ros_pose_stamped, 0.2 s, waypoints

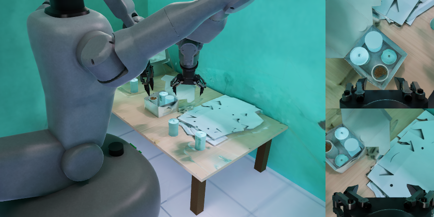R 433 -30 151, 25 28 -93, 74 -67 0, 97. L 386 182 100, 11 -13 -99, -77 -64 0, 56. Camera -324 -901 755, 51 70 -50, 81 -59 -1
right_pose: {position: {x: 0.4333, y: -0.0299, z: 0.1506}, orientation: {x: -0.897, y: -0.400, z: -0.174, w: 0.077}}
right_gripper: {position: 0.0966}
left_pose: {position: {x: 0.3861, y: 0.1819, z: 0.1005}, orientation: {x: 0.903, y: -0.422, z: 0.077, w: 0.035}}
left_gripper: {position: 0.0556}

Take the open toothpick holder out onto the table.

right_pose: {position: {x: 0.4399, y: -0.0155, z: 0.1519}, orientation: {x: -0.896, y: -0.402, z: -0.173, w: 0.075}}
left_pose: {position: {x: 0.3872, y: 0.1827, z: 0.1019}, orientation: {x: 0.902, y: -0.423, z: 0.079, w: 0.035}}
left_gripper: {position: 0.0547}
